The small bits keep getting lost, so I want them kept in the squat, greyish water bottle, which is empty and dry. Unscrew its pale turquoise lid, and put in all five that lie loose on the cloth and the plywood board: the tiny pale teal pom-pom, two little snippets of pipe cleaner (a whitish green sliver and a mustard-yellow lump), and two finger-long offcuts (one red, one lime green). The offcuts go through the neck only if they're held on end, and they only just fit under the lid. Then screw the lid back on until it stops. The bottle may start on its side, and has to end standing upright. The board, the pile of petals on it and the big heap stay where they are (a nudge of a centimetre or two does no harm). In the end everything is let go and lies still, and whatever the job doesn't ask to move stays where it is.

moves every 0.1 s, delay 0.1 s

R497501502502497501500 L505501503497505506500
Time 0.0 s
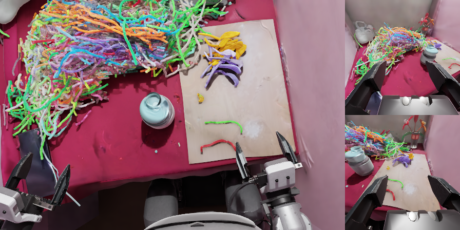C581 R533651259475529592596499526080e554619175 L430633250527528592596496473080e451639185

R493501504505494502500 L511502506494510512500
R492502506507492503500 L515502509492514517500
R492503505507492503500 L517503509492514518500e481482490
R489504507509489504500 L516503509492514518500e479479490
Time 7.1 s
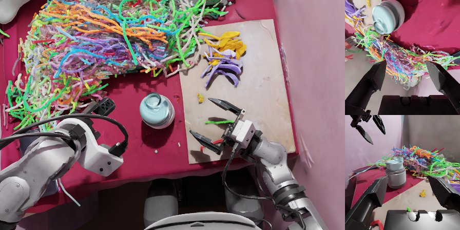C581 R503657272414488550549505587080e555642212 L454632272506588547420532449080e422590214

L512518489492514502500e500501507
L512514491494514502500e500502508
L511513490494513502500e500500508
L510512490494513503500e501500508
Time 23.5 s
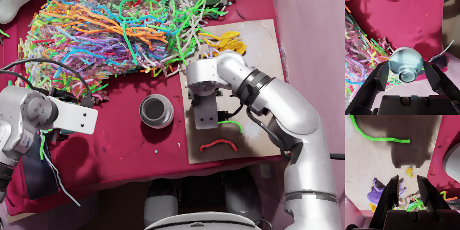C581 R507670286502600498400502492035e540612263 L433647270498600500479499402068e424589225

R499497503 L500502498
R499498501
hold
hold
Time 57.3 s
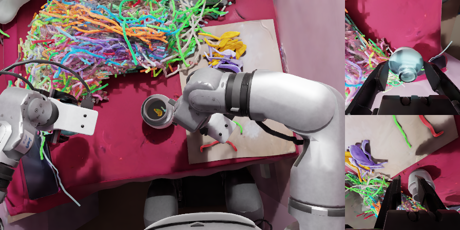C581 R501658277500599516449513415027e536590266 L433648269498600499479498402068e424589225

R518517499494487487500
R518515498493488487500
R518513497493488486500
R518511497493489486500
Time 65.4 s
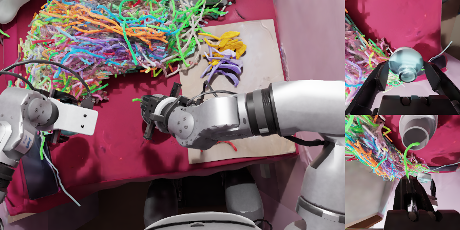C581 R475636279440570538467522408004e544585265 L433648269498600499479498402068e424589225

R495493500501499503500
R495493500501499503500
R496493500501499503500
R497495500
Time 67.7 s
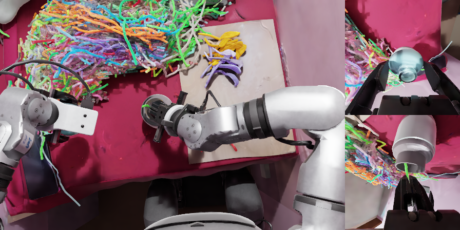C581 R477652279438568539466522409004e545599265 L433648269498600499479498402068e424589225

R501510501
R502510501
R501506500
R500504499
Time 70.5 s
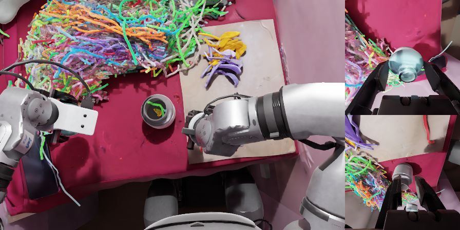C581 R500652268474594520481516403026e547583263 L433648269498600499479498402068e424589225

R534527486490507485500
R534526487490508486500e504516502
R523517492493506491500e504513502
R521514493494505492500
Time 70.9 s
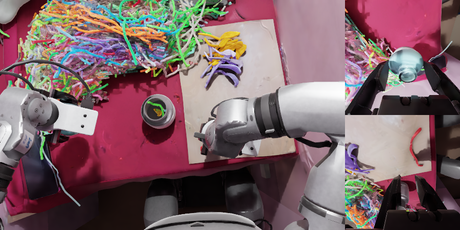C581 R511662262492599509476507403027e547587264 L433648269498600499479498402068e424589225

R519512494495505492500
R521514492494506492500
R516511494496505494500
R513509495496504495500
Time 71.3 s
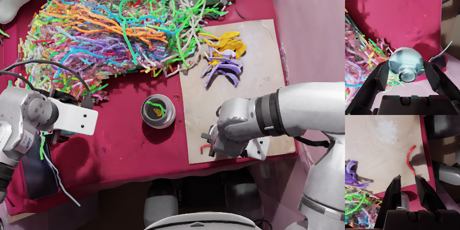C581 R516664261498600505473504404027e548589264 L433648269498600499479498402068e424589225

R513508495496504495500
R513508494496504495500
R512508494496504495500
R511508495497504496500
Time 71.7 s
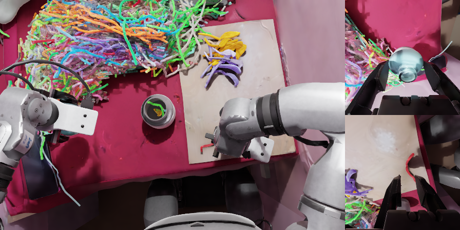C581 R519667259503600501469502405027e548591265 L433648269498600499479498402068e424589225

R511507495497503496500
R510507495497503496500
R509506496497503496500
R508505496498502497500
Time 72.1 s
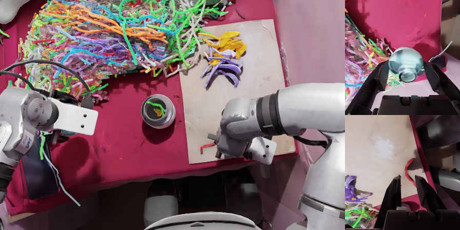C581 R521668258506600499468501405027e548592265 L433648269498600499479498402068e424589225

R506503497498502498500
R505502498
R504502498
R504502498
R504502498
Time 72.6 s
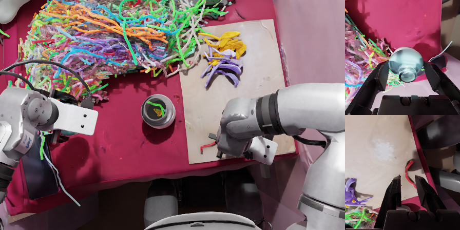C581 R522669258507600499467501406027e548592265 L433648269498600499479498402068e424589225

R503501498
R502501499
hold
hold
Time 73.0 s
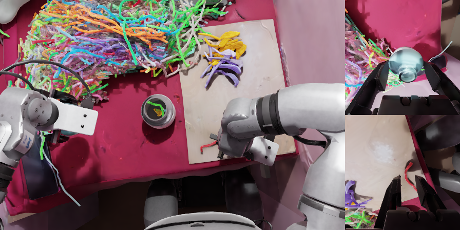C581 R523669258508600498466501406027e548592265 L433648269498600499479498402068e424589225

hold
hold
R502503500499504498500
R503505499499509497500
R504507499498513496500
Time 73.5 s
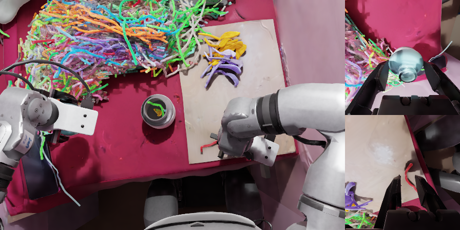C581 R523670258509600497463500407027e548593265 L433648269498600499479498402068e424589225

R504508499498514495500
R502508500499509497493
R500508500500504499493
R500508501
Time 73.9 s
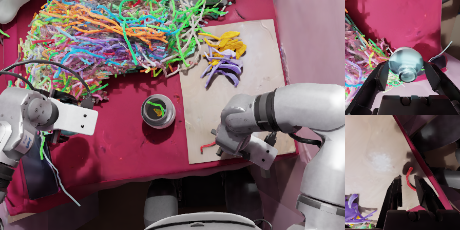C581 R525673257513599493450500413021e547595265 L433648269498600499479498402068e424589225

R499509502
R499509503
R499506503
R499503503
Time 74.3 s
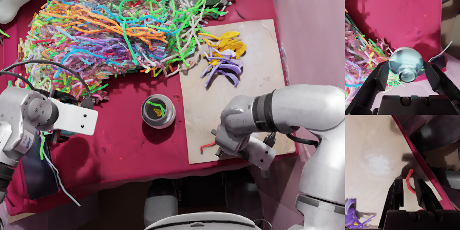C581 R525676257513599492450500414021e547597265 L433648269498600499479498402068e424589225

R499501502
R499501502
R499501502
hold
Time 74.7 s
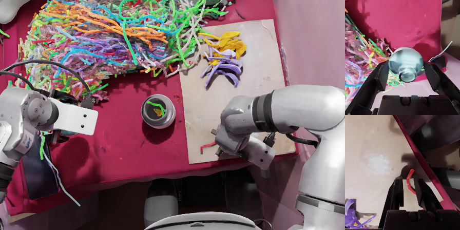C581 R525676257513599493450500413021e547597265 L433648269498600499479498402068e424589225

hold
hold
hold
R500500500500500500485
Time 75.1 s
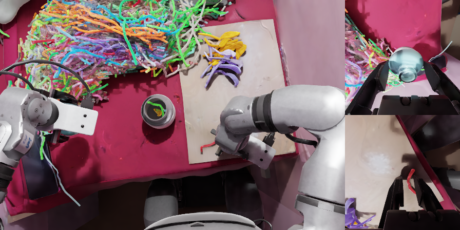C581 R525676258513599493450501413021e547597265 L433648269498600499479498402068e424589225

R500500500500500500485
R500500500500500500494
hold
hold
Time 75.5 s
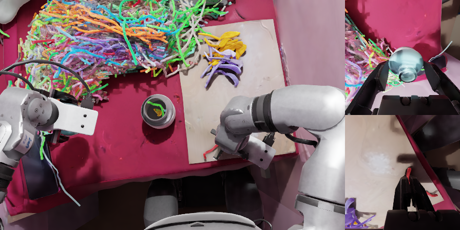C581 R525676258513599493451501413004e547597265 L433648269498600499479498402068e424589225

hold
R498484502501498499500
R496468503503495499500
R491464504505490499500
R488472504506486499500
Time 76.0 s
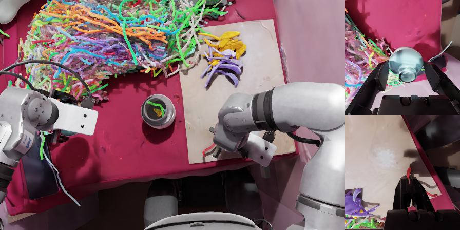C581 R524670260514599498454505411004e546593265 L433648269498600499479498402068e424589225

R486479507508483499500
R484481510510482499500
R484482511510482499500
R484482513511482499500
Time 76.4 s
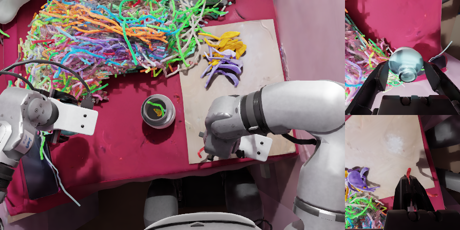C581 R518661263514598513476516404004e541586265 L433648269498600499479498402068e424589225

R484481515512482500500
R483481515513481500500
R483481515513481500500
R483481514513481499500
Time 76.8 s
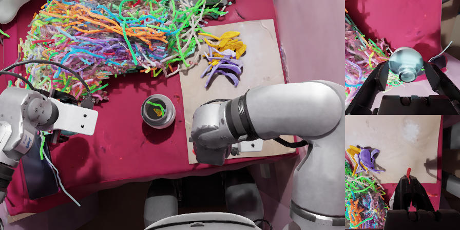C581 R513656267511596527494528404004e536582264 L433648269498600499479498402068e424589225

R482481514513482500500
R482481514514482500500e491494497
R482481514514482500500
R481480514514482500500
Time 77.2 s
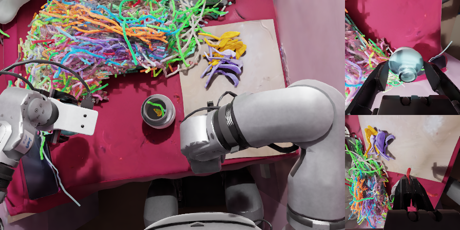C581 R506649271503590544518542411004e532578263 L433648269498600499479498402068e424589225

R480479514515482500500
R480479514515482501500
R480480513516482501500
R480481513516482501500
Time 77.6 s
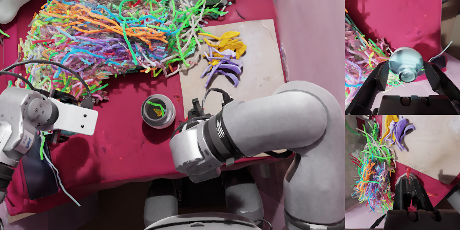C581 R500643275493582557536556425004e529576262 L433648269498600499479498402068e424589225

R480482511516483501500
R480482512517483501500
R480484511517484501500
R480485511517484500500
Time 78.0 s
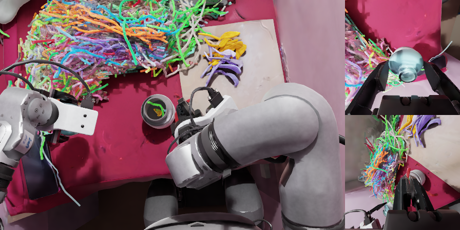C581 R494639278481572567548566442004e526575261 L433648269498600499479498402068e424589225

R481486510517484500500
R481487511518484500500
R482489510519485501500
R481490509519485501500
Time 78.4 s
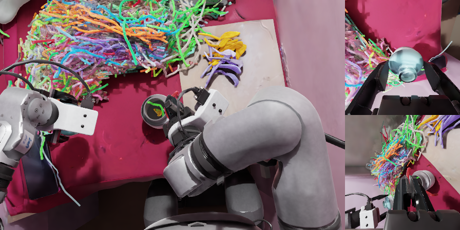C581 R487635280466557575558575468004e522576260 L433648269498600499479498402068e424589225

R482491508519486500500
R483492508519486500500
R489494506513491501500
R491494507512492501500
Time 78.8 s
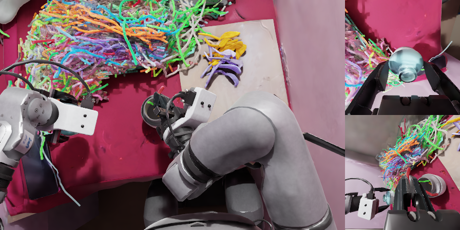C581 R482633281454543578562578493004e517579259 L433648269498600499479498402068e424589225

R490494506512492501500e490501496
R489495506512492500500e489502495
R493495506508495501500
R493495505508496501500
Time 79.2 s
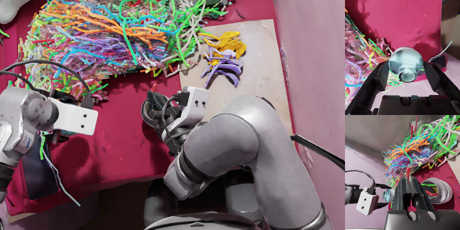C581 R479633282448535578562578506004e515580258 L433648269498600499479498402068e424589225

R492495504509494501500
R491496505510493500500
R492495506510493500500
R494495505508496500500
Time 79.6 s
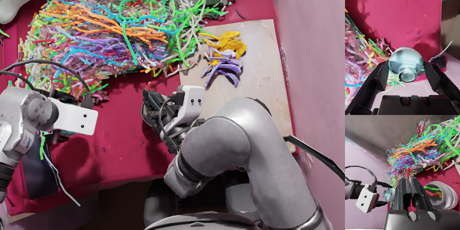C581 R476632283443529577561578516004e513581258 L433648269498600499479498402068e424589225

R498496504505498501500
R500497503
R501498503e498497498
R500497503e498496497
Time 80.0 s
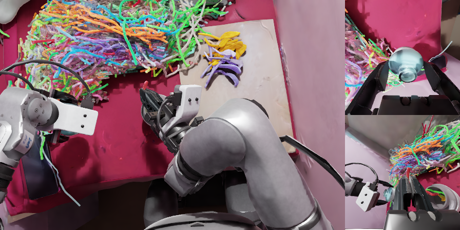C581 R475632283440526576560577521004e513582258 L433648269498600499479498402068e424589225

R501498503
R502499502
R501499502
hold
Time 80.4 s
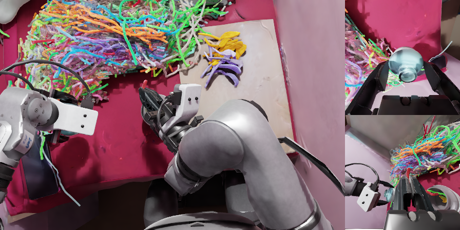C581 R475631283440525576560577522004e512582257 L433648269498600499479498402068e424589225

hold
hold
hold
hold
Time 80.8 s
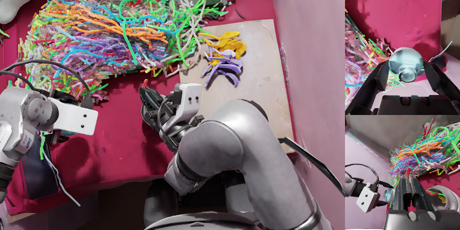C581 R475631284440525576560577522004e512582257 L433648269498600499479498402068e424589225

hold
R497506495499499499500
R494511489499498499500
R495522487498496499500
R499526490498496499500
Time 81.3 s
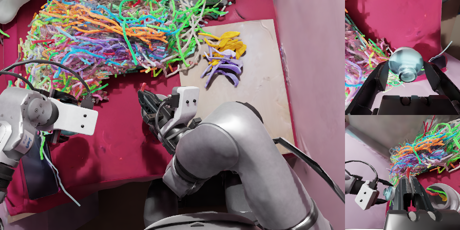C581 R474634281439526575560577522004e511583257 L433648269498600499479498402068e424589225

R501519495499497499500
R500515496499496500500
R501516496499496500500
R501518494499496500500
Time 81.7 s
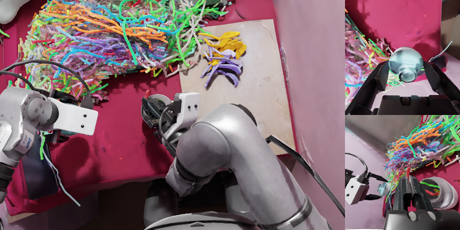C581 R475641280438529573561576522004e510589257 L433648269498600499479498402068e424589225

R499512495500497500500
R500509497500497500500
R500508497499497500500
R500509496499497500500
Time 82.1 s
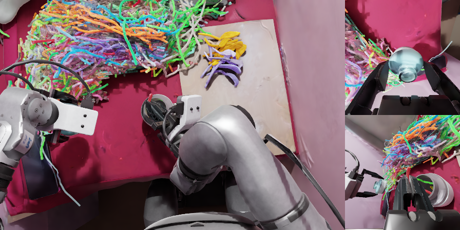C581 R476646279437529572561576523004e510593257 L433648269498600499479498402068e424589225

R500509496499497500500
R501509496
R500509495499497500500
R500507495
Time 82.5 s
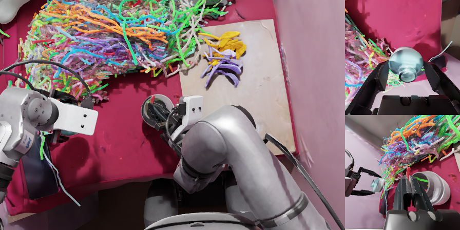C581 R477649279436530570561576523004e510595258 L433648269498600499479498402068e424589225

R498504496
R498502497
R498501497500498501507
R499501497499498501507
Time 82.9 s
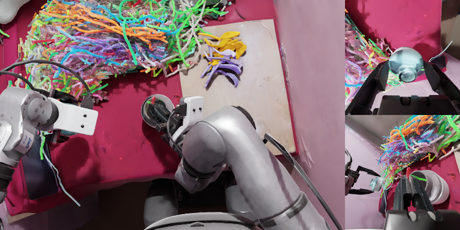C581 R477649278435530570561576523005e510596258 L433648269498600499479498402068e424589225

R499501497499498500505
R499501497e497499498
hold
hold
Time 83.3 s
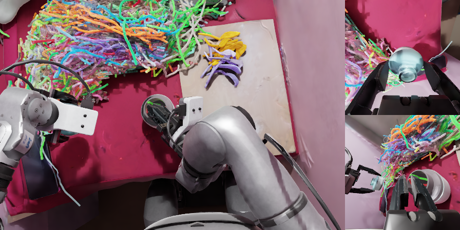C581 R476650278433530568560577524010e510596258 L433648269498600499479498402068e424589225

hold
hold
hold
hold
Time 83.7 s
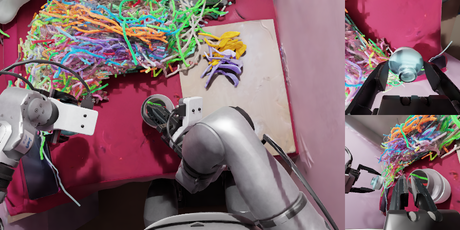C581 R476650278434530568560576524010e510596257 L433648269498600499479498402068e424589225

hold
hold
R503498500495502502500
R507496499490503504500
R507497498485508504500
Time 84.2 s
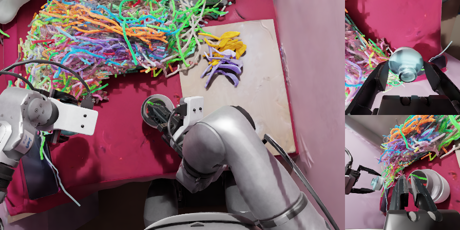C581 R477649278435532569560577521010e510595258 L433648269498600499479498402068e424589225

R504498497484510503500
R502500496483512503500
R504501497482514502500
R504502497482515501500
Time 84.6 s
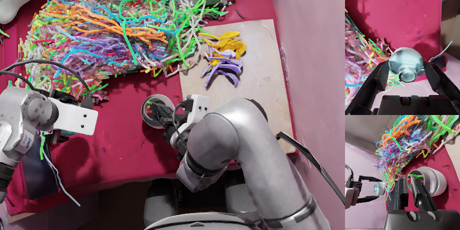C581 R479648278442542570558581499010e514590260 L433648269498600499479498402068e424589225

R503501498482515501500
R503501498482515501500
R503500499482514502500
R502500498482513503500
